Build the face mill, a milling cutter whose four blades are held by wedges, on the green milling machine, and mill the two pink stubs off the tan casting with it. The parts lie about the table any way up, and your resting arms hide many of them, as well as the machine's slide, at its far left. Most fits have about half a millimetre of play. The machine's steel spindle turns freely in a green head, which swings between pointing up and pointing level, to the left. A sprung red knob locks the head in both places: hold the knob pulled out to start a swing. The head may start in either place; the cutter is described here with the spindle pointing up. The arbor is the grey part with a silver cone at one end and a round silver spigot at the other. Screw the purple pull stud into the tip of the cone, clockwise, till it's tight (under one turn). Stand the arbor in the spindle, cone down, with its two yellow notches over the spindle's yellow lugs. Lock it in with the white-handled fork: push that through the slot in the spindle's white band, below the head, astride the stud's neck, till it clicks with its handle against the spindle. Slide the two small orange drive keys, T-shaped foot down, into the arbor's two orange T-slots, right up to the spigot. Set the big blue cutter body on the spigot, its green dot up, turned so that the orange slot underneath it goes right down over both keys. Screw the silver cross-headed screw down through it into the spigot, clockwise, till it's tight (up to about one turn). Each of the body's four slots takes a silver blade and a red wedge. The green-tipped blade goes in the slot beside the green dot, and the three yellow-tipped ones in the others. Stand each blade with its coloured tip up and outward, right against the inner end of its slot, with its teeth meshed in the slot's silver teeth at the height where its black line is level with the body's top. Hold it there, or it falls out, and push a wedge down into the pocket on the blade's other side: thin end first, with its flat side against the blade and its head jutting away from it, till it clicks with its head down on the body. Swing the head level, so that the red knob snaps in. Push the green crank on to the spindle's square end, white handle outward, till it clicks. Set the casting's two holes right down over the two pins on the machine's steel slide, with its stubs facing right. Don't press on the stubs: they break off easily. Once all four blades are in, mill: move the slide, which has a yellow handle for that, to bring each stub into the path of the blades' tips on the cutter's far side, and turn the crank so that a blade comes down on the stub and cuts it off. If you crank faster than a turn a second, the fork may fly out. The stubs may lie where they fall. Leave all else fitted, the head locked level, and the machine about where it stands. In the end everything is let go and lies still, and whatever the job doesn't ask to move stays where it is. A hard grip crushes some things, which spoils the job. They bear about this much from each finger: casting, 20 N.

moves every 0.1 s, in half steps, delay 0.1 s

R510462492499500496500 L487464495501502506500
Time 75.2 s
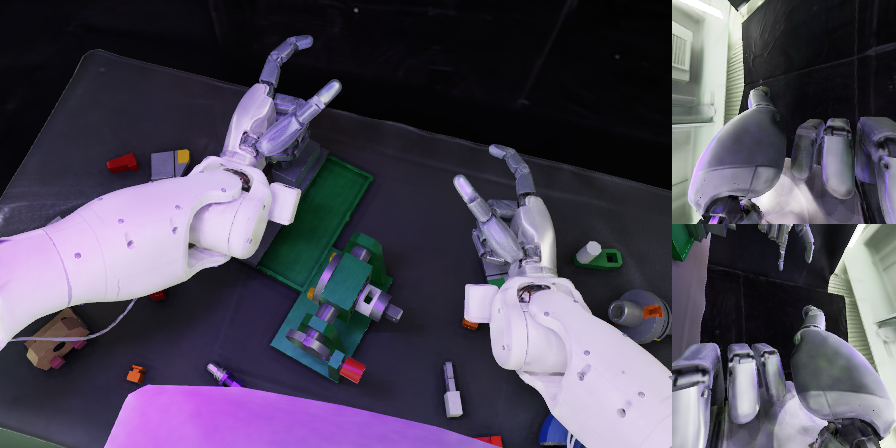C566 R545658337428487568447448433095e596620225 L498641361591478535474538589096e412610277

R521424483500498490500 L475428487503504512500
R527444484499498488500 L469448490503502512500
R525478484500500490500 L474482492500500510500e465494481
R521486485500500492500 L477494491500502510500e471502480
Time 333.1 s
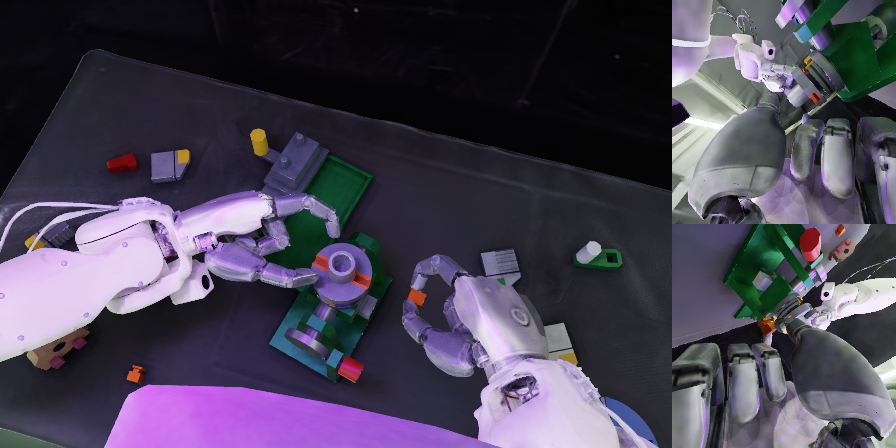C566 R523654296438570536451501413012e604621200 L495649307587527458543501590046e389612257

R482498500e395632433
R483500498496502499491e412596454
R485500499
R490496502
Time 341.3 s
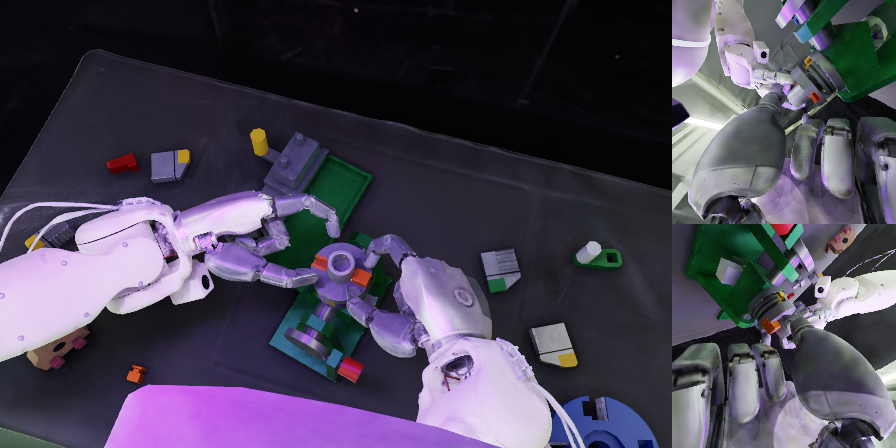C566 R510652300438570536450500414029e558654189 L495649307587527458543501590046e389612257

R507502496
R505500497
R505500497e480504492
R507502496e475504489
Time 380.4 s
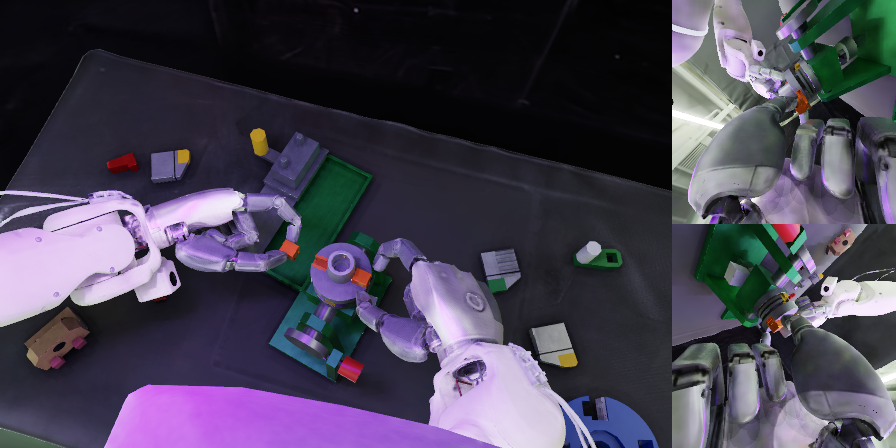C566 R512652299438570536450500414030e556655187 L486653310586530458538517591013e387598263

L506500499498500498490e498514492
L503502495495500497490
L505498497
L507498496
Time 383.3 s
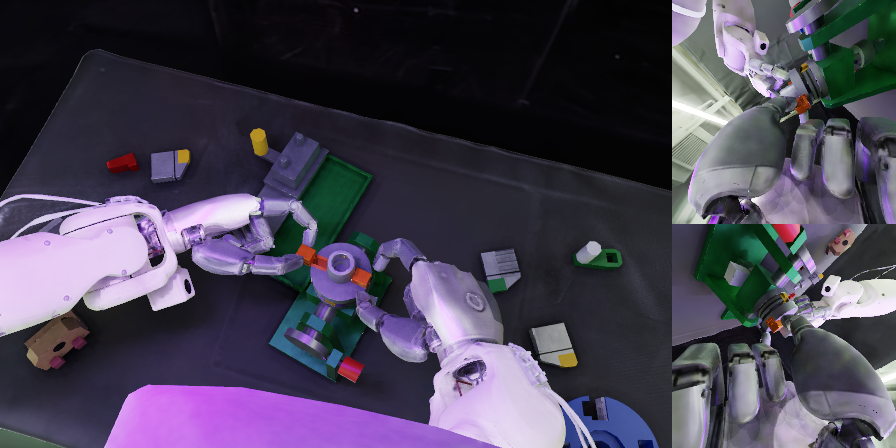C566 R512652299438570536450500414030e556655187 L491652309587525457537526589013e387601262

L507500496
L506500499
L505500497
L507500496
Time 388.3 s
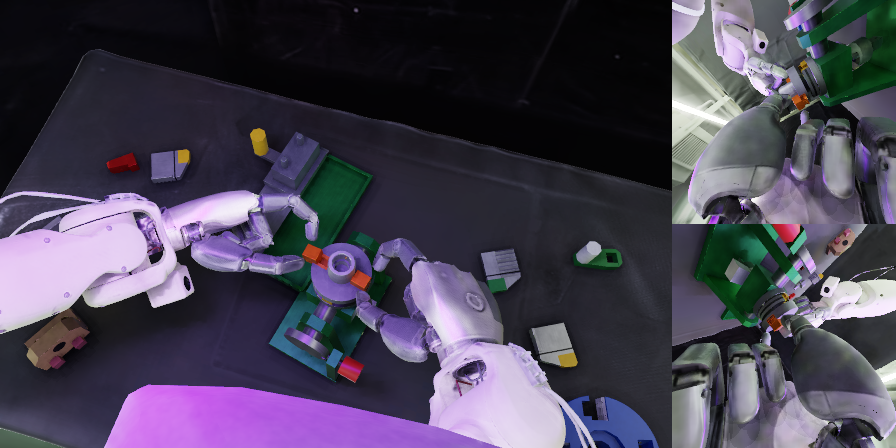C566 R512652299438570536450500414030e556655187 L490653310587525457537526589030e388601262

L495498503
L495500503e496508491
L492500502e496508491
L494502499
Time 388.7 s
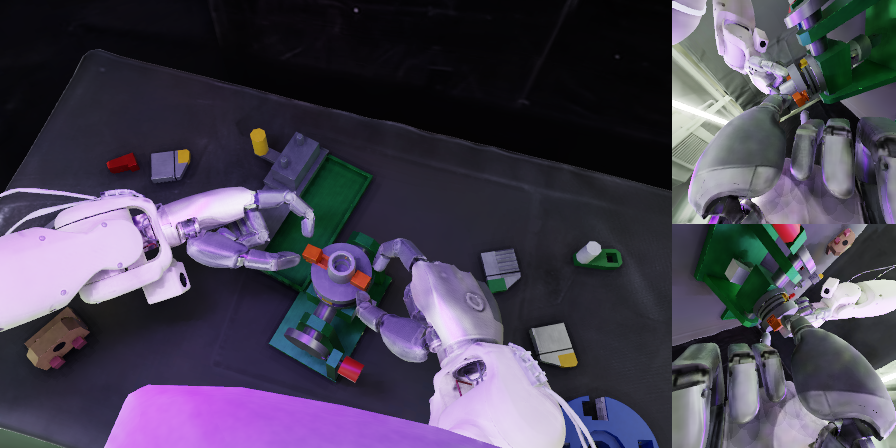C566 R512652299438570536450500414030e556655187 L489652311587525457537526589030e387602261

hold
hold
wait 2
L501500504
L499500506
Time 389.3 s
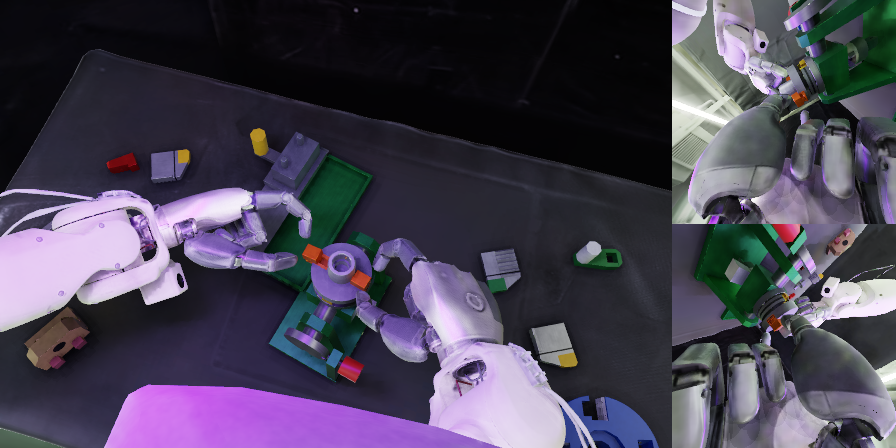C566 R512652299438570536450500414030e556655187 L488652311587525457537526589030e387602261

L499500506
L501502506
L501500506
L500500502500498500469
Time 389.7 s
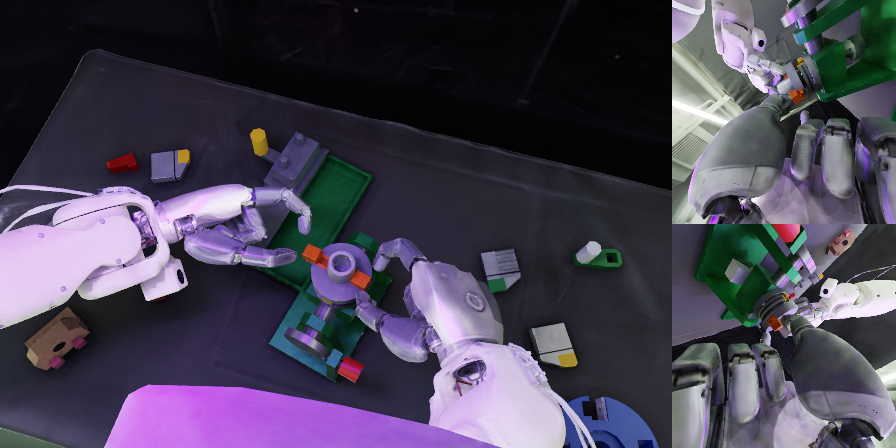C566 R512652299438570536450500414030e556655187 L488653312587526457537526589030e387602262

L502500500500498500469
L500502500500500500495
hold
hold
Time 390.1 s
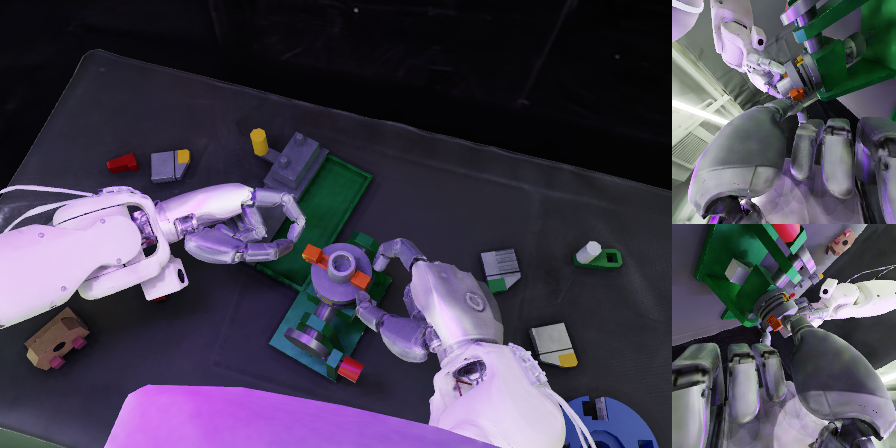C566 R512652299438570536450500414030e556655187 L488653312587525458536526590000e387602262

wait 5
L502500500
L505500497
L505500497
L505500497
L505500497
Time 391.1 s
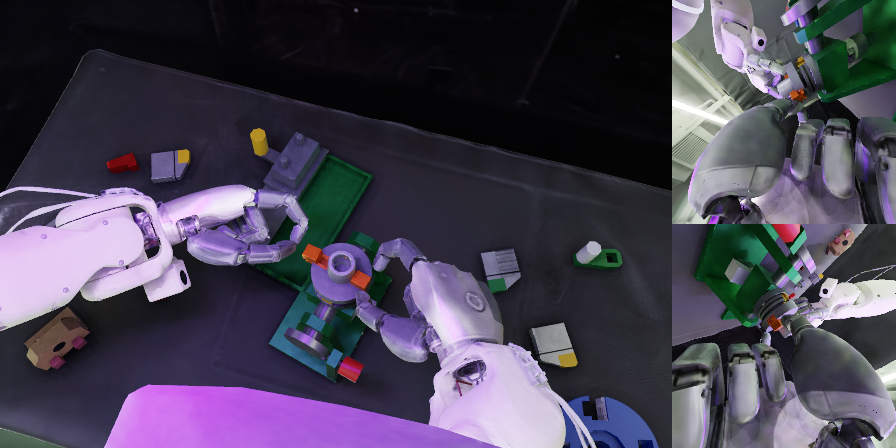C566 R512652299438570536450500414030e556655187 L489653312587525457537526589000e388603262

L506500499
L506500499
L505500497
L505500497
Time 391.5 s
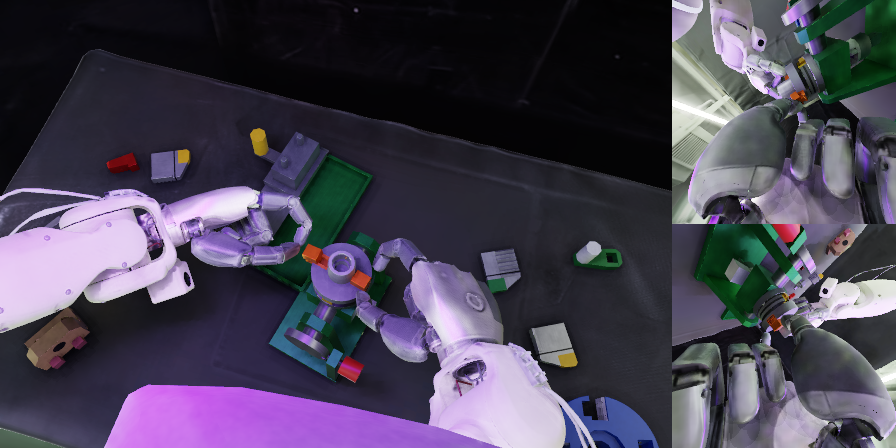C566 R512652299438570536450500414030e556655187 L490652311587525457537526589000e388603262

L505500497
L505502497
L505502497e499510494
L505500497e499510494
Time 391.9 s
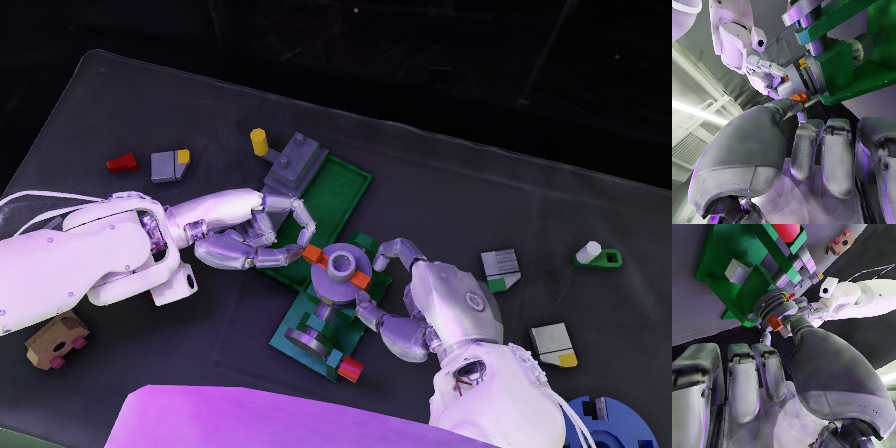C566 R512652299438570536450500414030e556655187 L491652310587525457536525590000e388603262

L505502497
L505500497
L505500497
L506500499
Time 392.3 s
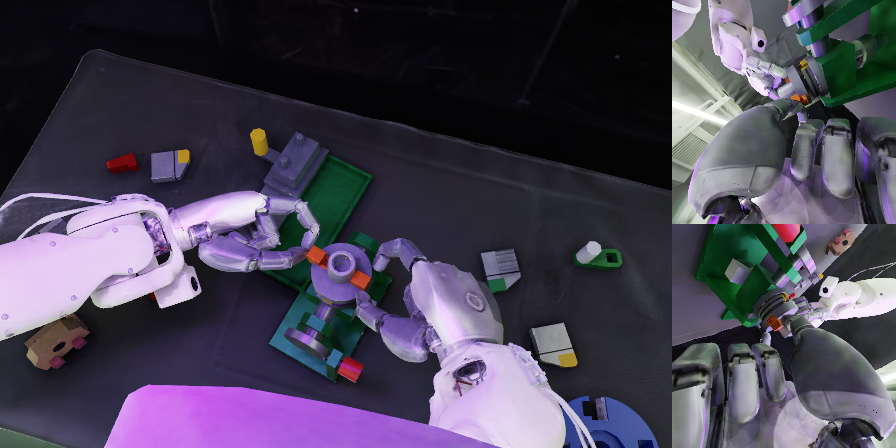C566 R512652299438570536450500414030e556655187 L492653310587525457537526589000e388604261

L506500499
L505500497
L507500496
L505500497
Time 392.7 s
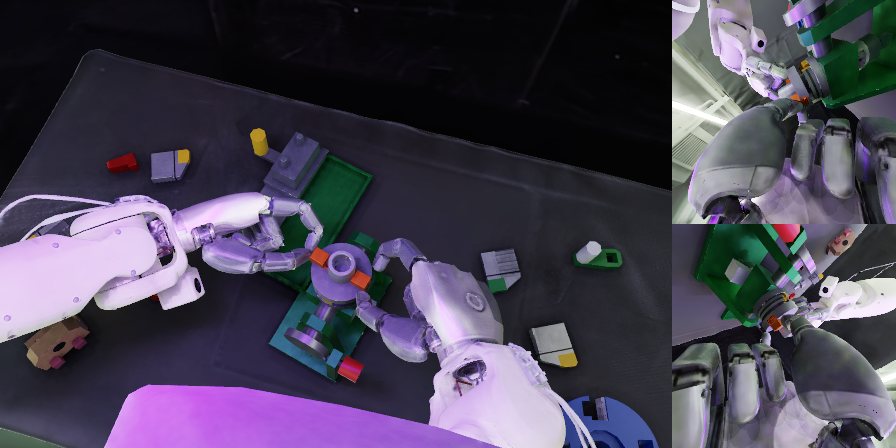C566 R512652299438570536450500414030e556655187 L493652309587525457537526589000e388605261

L505500497
L505502497
L505502497
L500500500
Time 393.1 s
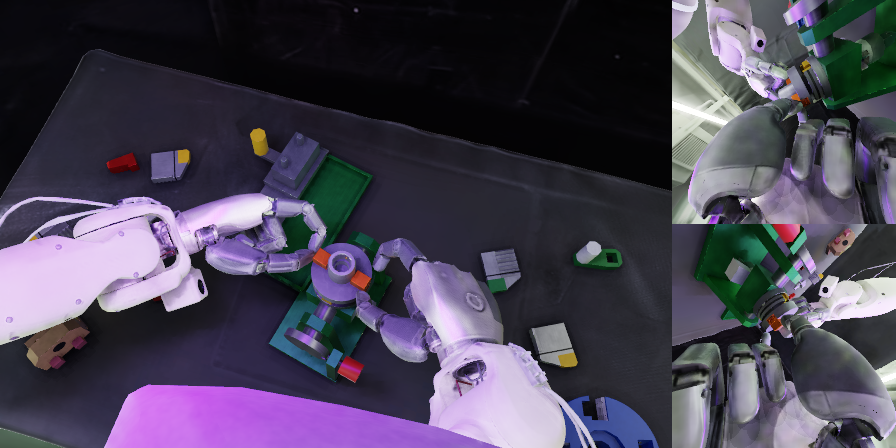C566 R512652299438570536450500414030e556655187 L494652309587525458536525590000e388605262

hold
hold
hold
R511500495500496498500 L496500501
R520500489499494494500 L493502504
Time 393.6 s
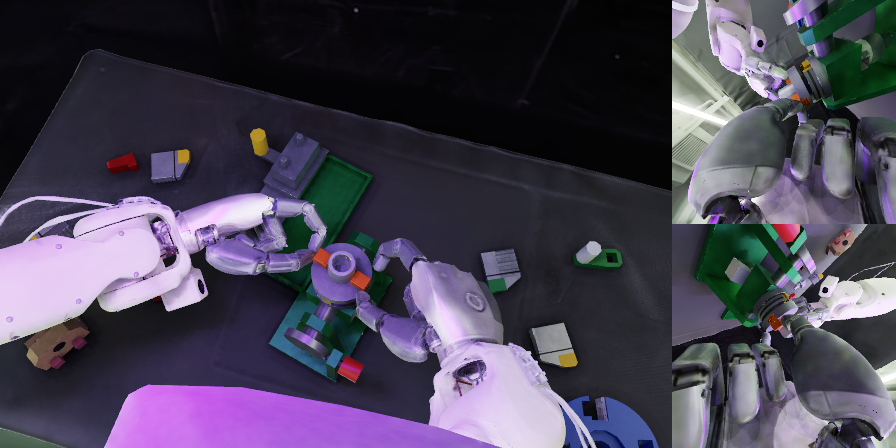C566 R513652299438570535450500413030e557654187 L494652309587525457536526590000e388605262

R524500488499492494500 L491500506
R526500488499492496500 L491500506
R526500488501492494500e510496490 L491500506
R524502488501492494500e510496492 L489500507
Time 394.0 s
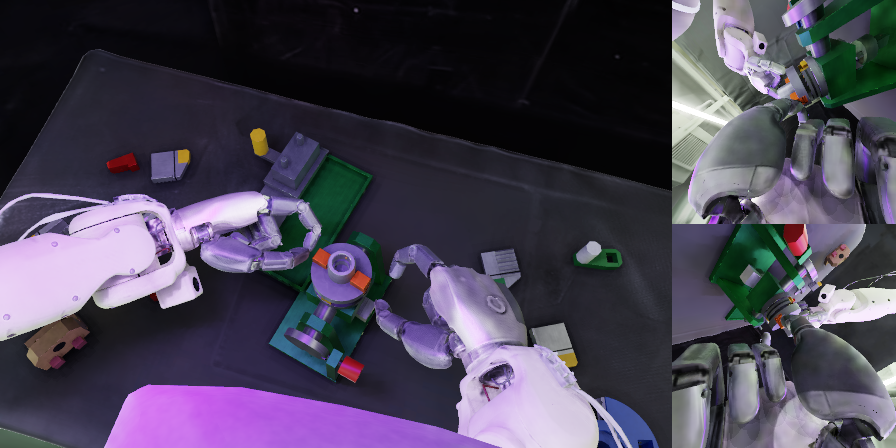C566 R518652296439573531455501410030e561653186 L493653310587525457537526589000e388604261

R517500492 L493500504
R517504492499496496540
R520508489499492494540
R524508488499492494520
